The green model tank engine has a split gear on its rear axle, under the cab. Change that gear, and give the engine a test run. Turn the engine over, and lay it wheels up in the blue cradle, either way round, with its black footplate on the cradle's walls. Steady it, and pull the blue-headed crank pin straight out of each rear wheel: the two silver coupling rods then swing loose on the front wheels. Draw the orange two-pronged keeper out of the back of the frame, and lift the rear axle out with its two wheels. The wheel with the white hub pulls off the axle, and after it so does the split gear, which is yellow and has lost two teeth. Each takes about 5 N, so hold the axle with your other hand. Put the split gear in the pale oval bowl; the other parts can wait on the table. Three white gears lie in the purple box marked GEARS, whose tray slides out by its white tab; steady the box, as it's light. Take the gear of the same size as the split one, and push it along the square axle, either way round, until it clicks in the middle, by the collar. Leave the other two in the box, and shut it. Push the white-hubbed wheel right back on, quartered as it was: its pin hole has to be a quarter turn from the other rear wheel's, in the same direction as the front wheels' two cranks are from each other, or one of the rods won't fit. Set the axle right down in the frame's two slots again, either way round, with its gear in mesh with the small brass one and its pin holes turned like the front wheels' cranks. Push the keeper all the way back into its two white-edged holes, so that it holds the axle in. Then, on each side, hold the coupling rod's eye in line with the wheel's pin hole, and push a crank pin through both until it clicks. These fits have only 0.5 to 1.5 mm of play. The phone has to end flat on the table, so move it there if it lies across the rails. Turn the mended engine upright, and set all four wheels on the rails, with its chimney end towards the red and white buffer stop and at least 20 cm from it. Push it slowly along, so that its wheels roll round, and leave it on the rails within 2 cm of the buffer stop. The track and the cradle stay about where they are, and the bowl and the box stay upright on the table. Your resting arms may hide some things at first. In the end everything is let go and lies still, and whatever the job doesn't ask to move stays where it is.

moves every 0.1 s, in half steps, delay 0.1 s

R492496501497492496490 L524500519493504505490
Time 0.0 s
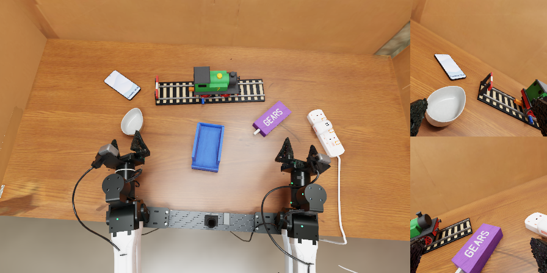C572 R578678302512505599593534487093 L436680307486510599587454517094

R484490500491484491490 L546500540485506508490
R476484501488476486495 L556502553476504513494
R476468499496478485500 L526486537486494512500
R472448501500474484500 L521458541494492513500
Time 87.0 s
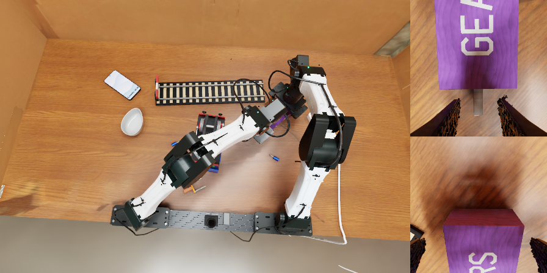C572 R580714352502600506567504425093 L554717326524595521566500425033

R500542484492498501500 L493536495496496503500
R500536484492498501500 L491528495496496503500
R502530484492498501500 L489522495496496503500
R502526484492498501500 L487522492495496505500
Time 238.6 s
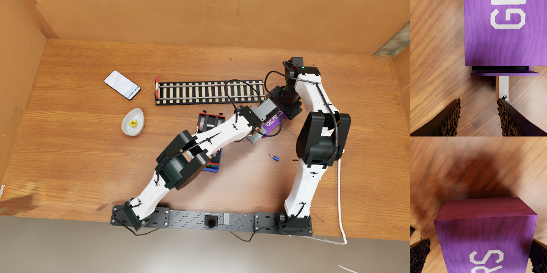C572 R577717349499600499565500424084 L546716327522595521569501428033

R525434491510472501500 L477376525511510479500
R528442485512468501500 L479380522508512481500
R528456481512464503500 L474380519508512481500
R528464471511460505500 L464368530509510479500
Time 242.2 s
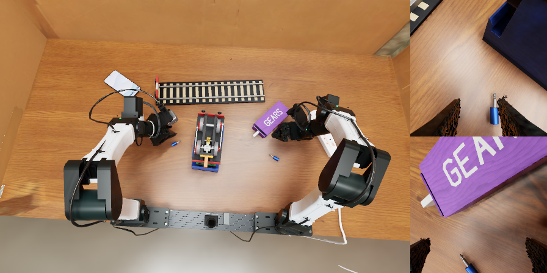C572 R575712320451586512586546520084 L471710322560577524551487415033

R512484465536466500500 L486496450537510480500
R511484473532470498500 L494486465530510484500
R512486469538466499500 L505494478530510485500
R509488461546462500500 L509506489534510488500
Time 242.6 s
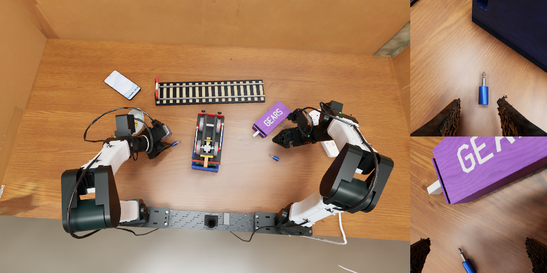C572 R575712317447584515583547531084 L468716314564571530550490414033

R510488453553458498500 L509498491526508489500
R506486450557456497500 L511488493515508490500
R506486452561456495500 L511470507515508492500
R504488454563456494500 L510468513515506494500
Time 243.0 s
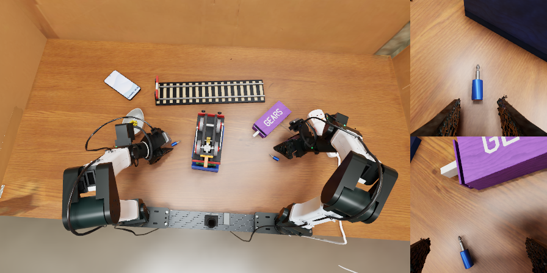C572 R575712310441578523575542551084 L468720311566567534548497413033

R504488454563458492500 L508470513515504494500
R502488454565460492500 L508470513515504494500
R501488456564462490500 L507472511513504495500
R501490462562464489500 L505476507510502497500
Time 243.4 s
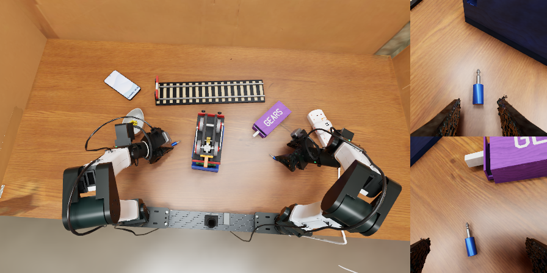C572 R575712302436570532566530569084 L469718312568564535547498412033

R500490468554468488500 L503484506506502499500
R499496476546474487500 L502492504
R498504484538480486500
R498508486532484488500
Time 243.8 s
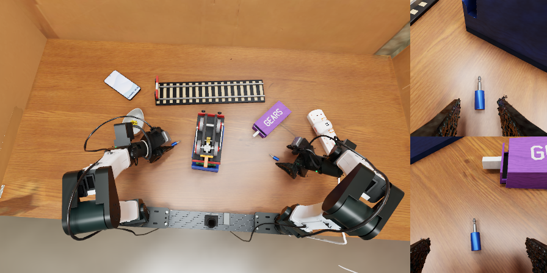C572 R575712299432563538559516580084 L469716312569562537546500411033

R498510486527488489500
R498514484523488491500
R498512482519490492500
R500510484515492492500 L500498504
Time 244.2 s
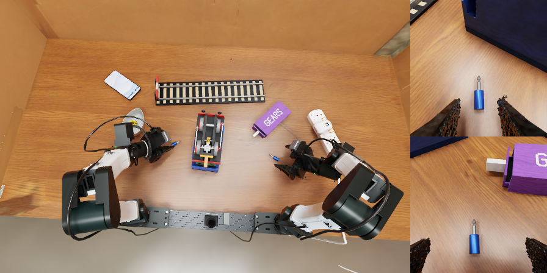C572 R574714299432561540556507583084 L469716312569562536546500411033

R502506486513494492500 L500498504
R502504486511494491500 L500498504
R502504484511494493500 L500498504
R502504484511494493500 L500498504
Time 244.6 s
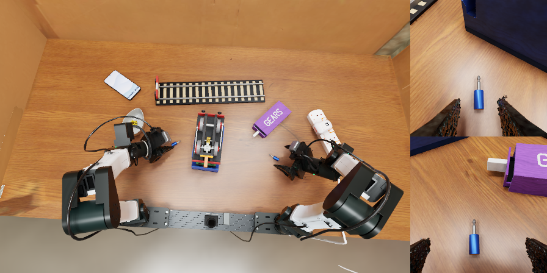C572 R574714299432561541555506583084 L469716312569562536546500411033

R501502488511494493500
R501498494509494493500
R502496498507496495500
R504496500505498495500
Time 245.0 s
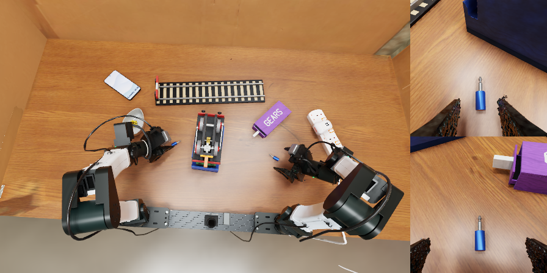C572 R574715297432560541554503584084 L469716313569562537546500411033

hold
hold
hold
hold
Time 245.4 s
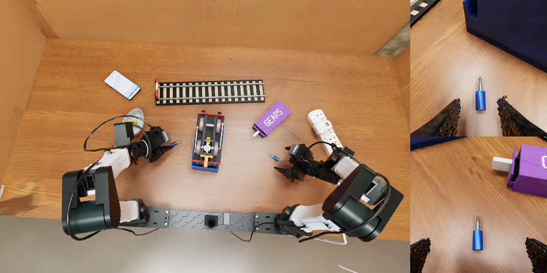C572 R574714297432560542553500585084 L469716313569562537546500411033

hold
R496510502498500500460 L504510500
R492520503498502502460 L510518499
R487526505496500503470 L512528499
R484526502491500505488 L516540488488498499500
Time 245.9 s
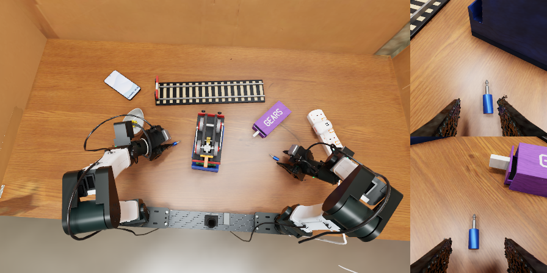C572 R575716298434561544553496584042 L469715315569561540546506411033

R482526500491500507494 L513544479484496498500
R484518496491500507500 L509538475484496498500
R484518496491500507500 L509538473484496498500
R486520500493500505500 L511540475486498498500
